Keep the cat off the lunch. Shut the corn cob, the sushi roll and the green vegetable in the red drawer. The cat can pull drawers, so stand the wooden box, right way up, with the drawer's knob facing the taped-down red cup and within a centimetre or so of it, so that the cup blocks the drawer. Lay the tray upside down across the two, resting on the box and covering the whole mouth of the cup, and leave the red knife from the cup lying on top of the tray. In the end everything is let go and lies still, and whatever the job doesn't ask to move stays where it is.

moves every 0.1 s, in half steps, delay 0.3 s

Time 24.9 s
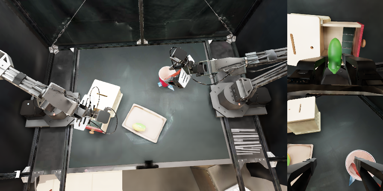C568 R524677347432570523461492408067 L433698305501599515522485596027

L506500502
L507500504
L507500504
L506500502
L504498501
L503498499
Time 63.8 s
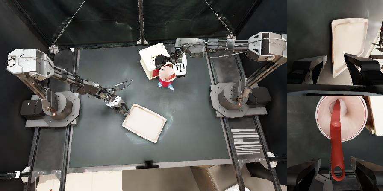C568 R546696361519598501501501400053 L475726313567566466440575528036

R509504504498500499460 L502508494
R509502504498500499460 L509508489
R509502501498502499469 L516506487
R506502499498500499487 L517506485
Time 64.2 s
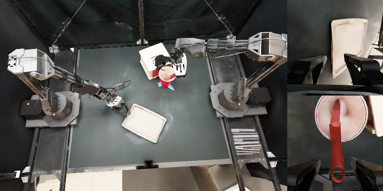C568 R546697361519598501501501400046 L475726313567565466441576527035

R506500499498500499487 L510506488
R504500501498500499487 L504508491
L500506493502502504465
R503502499 L500506493502502504465
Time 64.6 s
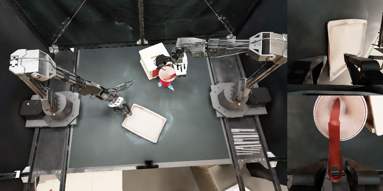C568 R547697362519598501501500400022 L478726312567566466440575527035

R503472499 L501500491502504501479
R503442499 L504498493
R498418499 L505496496
R490436501 L505496496
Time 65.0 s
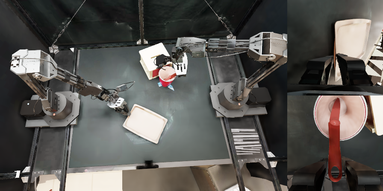C568 R547697362519598500501500400022 L477728312565568466438573528004

R487434501503500507490 L504496498
R487424501503500507490
R487408501
R488432500
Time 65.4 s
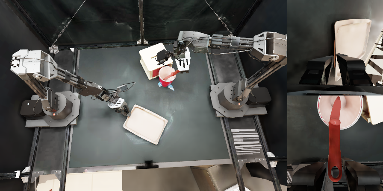C568 R549687362522598499500499400022 L478728311565568466439574529004

R488446500
R488450500
R488450500 L497468501
R488454500 L493440503
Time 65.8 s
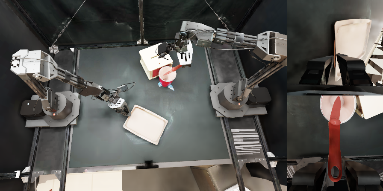C568 R548676362521598499499499400022 L478728311565568465439574529004

R487466498 L495440504
R487464501504498505490 L497436505505504496497
R488460507503500507490 L496428507
R488466507503500507490 L497440508
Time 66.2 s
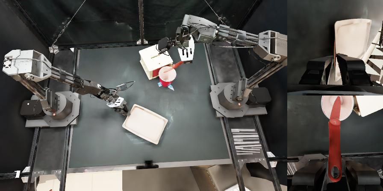C568 R548669362521598499499499400022 L477722311565568465438573528004

R490448537506510516490 L497434512505500496497
R493426565511520524490 L494424513
R496430569511524524490 L498440513
R498446551510518518490 L500472512507502497497
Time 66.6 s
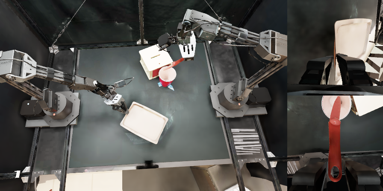C568 R548664363519598500498500400022 L476712310564568464438574528004

R495462533507510514490 L502492508
R494468524506508513490 L505494508
R495472523507506512490 L506494509
R495474518505506510490 L506494506
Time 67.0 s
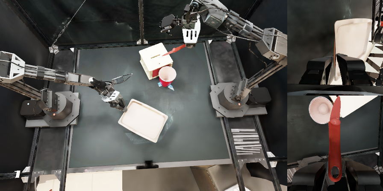C568 R548655373510599502486504401022 L475704311564568465439573529004

R495476516505504510490 L503498507
R494476517505504510490 L504498505
R492476516505504510490 L502498504
R491478513505504510490
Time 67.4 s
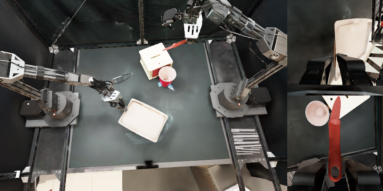C568 R549652376506600504482505402022 L475703312564568465439573530004

R492484509505502508490
R492486505503500507490
R492486505503500507490
R492488505504500505490
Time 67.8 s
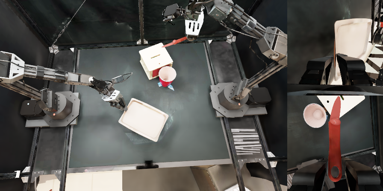C568 R549650378504600505480505402022 L476703312565568465439574529004

R492488505504500505490
R493492503
R497494501
hold
hold
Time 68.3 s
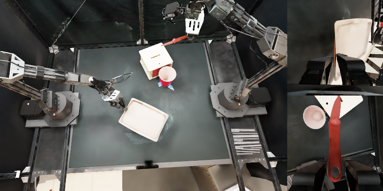C568 R548649379502600505479506402022 L476703312565568465439574530004

hold
L508472503510504507497
L516444508521508511497
L526422512535516513497
L528418511543520514497
L528422519547518516497
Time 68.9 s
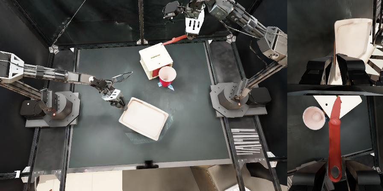C568 R548649379502600506479506402022 L476701313563571467436571530004

L531424522547514516497
L531432525546512518497
L532434524546512518497
L534436522546512518497
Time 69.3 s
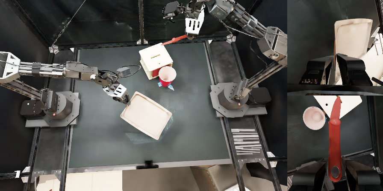C568 R548649379502600506479506402022 L481688316552583479433555550004

L534438522546512518497
L534442522544510517497
L534444522541510517497
L534448522541508517497
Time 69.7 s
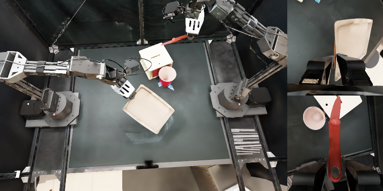C568 R548649379502600506479506402022 L486677321541591499433530567004

L534448522544510517497
L534452522544510517497
L532454521544510517497
L532458521542508516497
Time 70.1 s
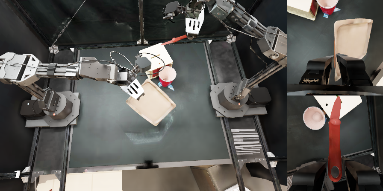C568 R548649379502600506479506402022 L491668325530593520436504576004

L533460519542508516497
L532464521543508514497
L530466520543508514497
L530470520543508514497
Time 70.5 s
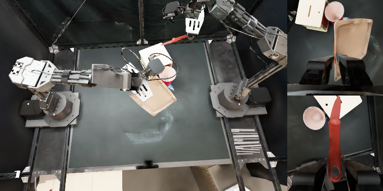C568 R548649379502600506479506402022 L497662329521589541443477579004

L530470520543508514497
L530472520543508514497
L528476519545508512497
L528480519545508512497
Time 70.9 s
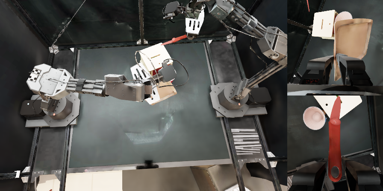C568 R548649379502600506479506402022 L502658333514578560454451574004

L530480517545508512497
L530484517544508510497
L530486517544510510497
L530490517543510511497
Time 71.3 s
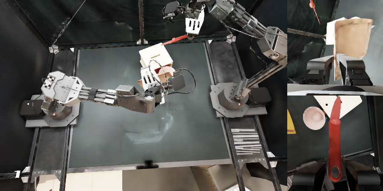C568 R548649379502600506479506402022 L508658336510563577468429562004

L530496517546510513497
L531502515546510513497
L531510515543512514497
L530520520542510516498
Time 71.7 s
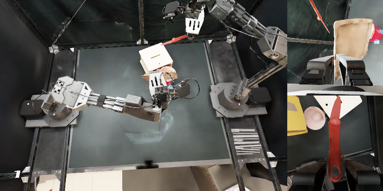C568 R548649379502600506479506402022 L513658340510543590480413544004

L526526529539506513497
L520530532528502511497
L514538533520500510497
L510542535513500509497
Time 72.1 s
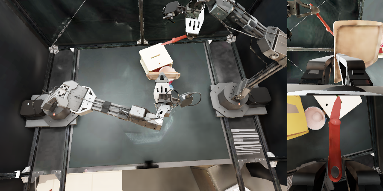C568 R548649379502600506479506402022 L518657340516520597491403521004

L508548536511498509497
L507550538507496507496
L505554539507494507496
L506558542507496507496
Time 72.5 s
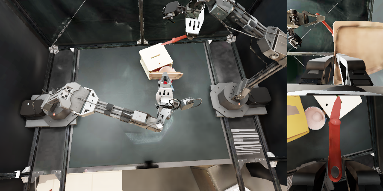C568 R548649379502600506479506402022 L521657340520506598496400507004

L505562544505494508496
L502562544500492507496
L498560547497492505496
L497560546494492506496
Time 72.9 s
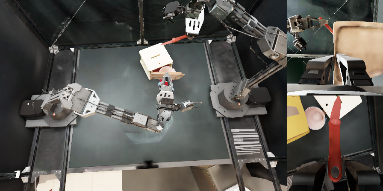C568 R548649379502600506479506402022 L523657340523498597498400499005

L497560546492490505496
L496560547492490505496
L496558547491490506496
L497560546491490506496
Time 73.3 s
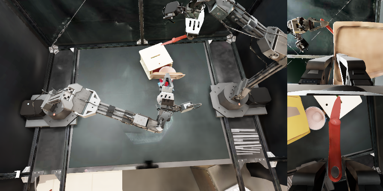C568 R548649379502600506479506402022 L523657339524496597499400496005

L497560546492490505496
R513502499506512509490 L496530547491490506496
R529504500513524516490 L497502546491490506496
R539506499517530518490 L498482558491490503496
R543512500517532518490 L498460565493492500496
R543514500515532517490 L499454578497492498496
R542516501515532517490 L501446582499494494496
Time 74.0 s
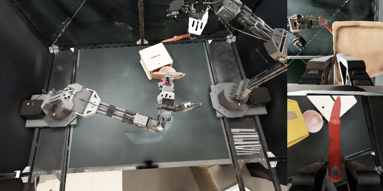C568 R551648379495599512469510405022 L524657341523498597502400498005

R540518500515532517490 L501450587501496491496
R542516498518532516490 L503452583500500488496
R540518500518530516490 L505454577502502487496
R541518503516530515490 L504456574502502487496
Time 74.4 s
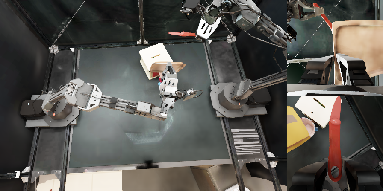C568 R558648379486596524449514415022 L525655353519502598507400501005

R526518505509520508490 L499454549503500488496
R524518504510518507490 L498454544503500488496
R524518504510518507490 L500458540503500488496
R524518504510518507490 L502458542503502488496
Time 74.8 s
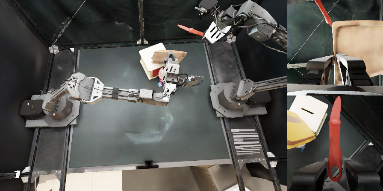C568 R565649378480590538432515428022 L527655367519503598508400502005

R514516504506512502490 L499462528503500488496
R509516504504510501490 L498466525504500491496
R510518507504512501490 L500468522504500491496
R510516507506512499490 L502472518504502491496
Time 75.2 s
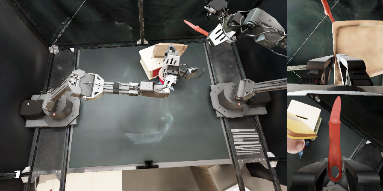C568 R569649378478586545424513437022 L528653375519504598506400502005

R508516505504508498490 L501474517504500491496
R507516504504508498490 L499474516504500491496
R508516505504508498490 L499474516504500491496
R506518506504508498490 L500472514503500492496
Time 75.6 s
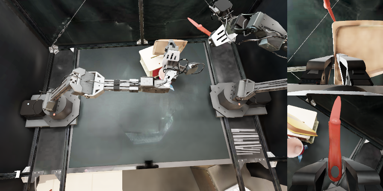C568 R572649378477584549419512442022 L528653379519503598506400502005

R506518506504506498490 L501472513503500492496
R503516507502504497490 L497472508504500491496
R498514506502502494490 L497474501504500491496
R498516506500502493490 L497472498504500491496
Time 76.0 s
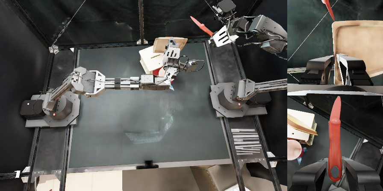C568 R573649378477582552416511446022 L529653382519504598506400503005

R497516505500502493490 L497472498504500491496
R497516505500502493490 L497472498504500491496
R498512503499502494490 L497472498504500491496
R499508502 L497478498503500492496
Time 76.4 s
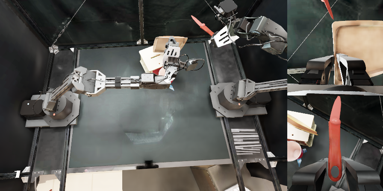C568 R574650378477581553416511447022 L529653383519504598506400503005

R499504502 L499480497502502494496
L499486497
L497486498
L496488499
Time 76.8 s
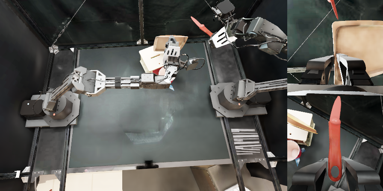C568 R573651378479582553416512447022 L529651383519502598504400501005

L496490499
L498496499
hold
hold
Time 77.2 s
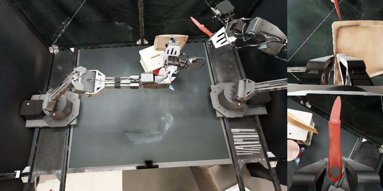C568 R573651378479582553416513448022 L529650383519501598502400501005

hold
L497522501
L496540502
L496548499
L496546499
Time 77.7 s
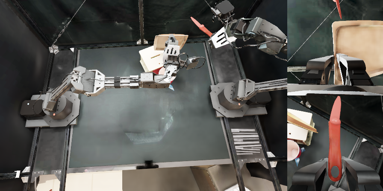C568 R573651378479582553416513448022 L529650383519501598502400501005

L497534486
L496530476
L497538460
L497544446
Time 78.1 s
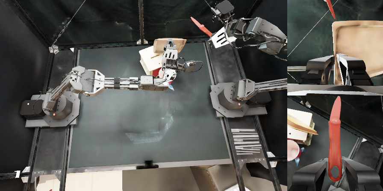C568 R573651378479582553416513448022 L528656382520500598501400500005

L498552434
L499558428
L500552445
L503562444498500506497
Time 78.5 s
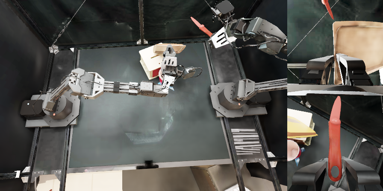C568 R573651378479582553416513448022 L527658375520500598500400500004

L502574442500498507497
L504576446500498507497
L503582444500498507497
L502588446498498506498
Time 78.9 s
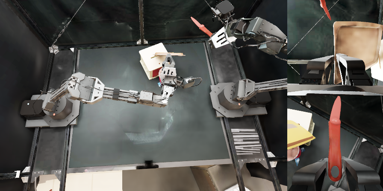C568 R573651379480582553416513448022 L526662365520500598499400500004

L503584452498500506498
L503592454498500506497
L500604460498500506497
L499596468498500506497
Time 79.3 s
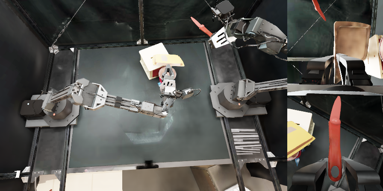C568 R573651379480582553416513448022 L526670356519499598499400499004

L499600476497500508496
L499606480498498506496
L500592486498498506496
L498586492498498506496
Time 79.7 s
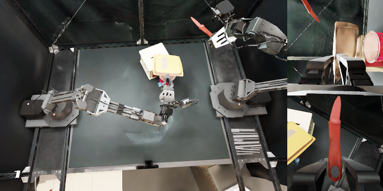C568 R573651379480582553416513448022 L527680349520499598499400499005

L498580496
L498576499497498505495
L497570501497498505495
L496564502
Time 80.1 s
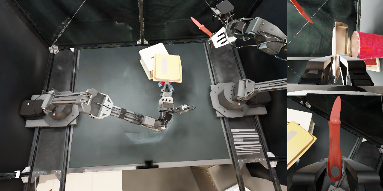C568 R573651379480582553416513448022 L527691346520499598500400499006

L498558503
L498554503499496504495
L498548503499496504495
L495546504
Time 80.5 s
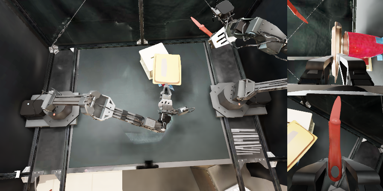C568 R573651379480582553416513448022 L527697346521500598500400500006

L494542506
L494544506
L496544507
L496538507
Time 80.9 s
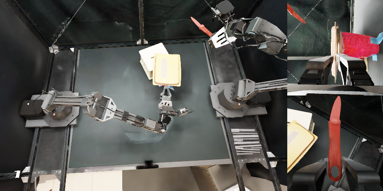C568 R573651379480582553416513448022 L527700346520499598500400500006

L495534504
L495530504
L496530507
L496526507
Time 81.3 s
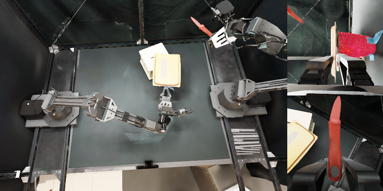C568 R573651379480582553416513448022 L527703346520499598500400499006

L496528507
L497520505
L497516505
L497508505
